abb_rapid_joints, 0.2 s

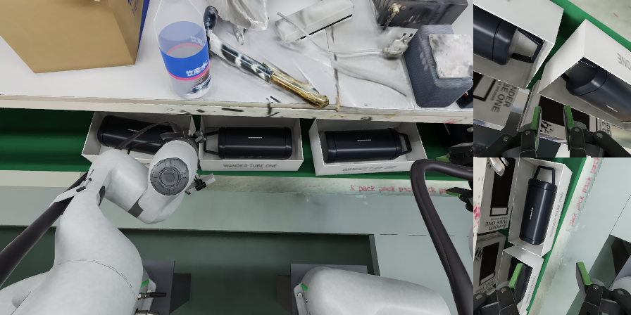R joints -8 -73 -27 -158 -17 111 53, 258 -479 383, 43 0 -90, -85 -34 -40, 68. L joints 18 -33 -57 -168 -3 173 113, 407 127 193, 58 11 -81, -46 86 -21, 33. Camera 62 -34 945, 37 1 -93, 3 -100 0
T_ROB_R: MoveAbsJ [-8.1,-73.2,-26.6,-158.4,-17.5,111.3,53.3], vmax, fine, tool0;
T_ROB_R: g_MoveTo 68.4;
T_ROB_L: MoveAbsJ [18.3,-33.0,-56.7,-167.6,-2.8,173.2,113.3], vmax, fine, tool0;
T_ROB_L: g_MoveTo 32.6;

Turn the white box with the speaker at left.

T_ROB_R: g_MoveTo 67.9;
T_ROB_L: MoveAbsJ [31.7,-28.5,-71.1,-167.0,-4.2,183.1,124.7], vmax, fine, tool0;
T_ROB_L: g_MoveTo 33.0;
